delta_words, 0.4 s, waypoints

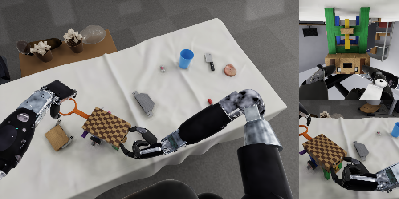R -73 657 179, -90 0 45, -45 0 -90, 51, tips 28 4 146, 17 77 143, 2 26 75, -14 30 76, -32 34 79. L -302 643 298, -16 99 7, 45 0 89, 79, tips -16 -3 142, -7 97 137, 6 33 70, 22 35 69, 39 39 70. Camera 764, 1 89 45, 100 -1 0

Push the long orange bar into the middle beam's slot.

R right 0 open 6t500501500i500499500 L down 8 tipaway 0 open 8t500500500i500500500r500500500
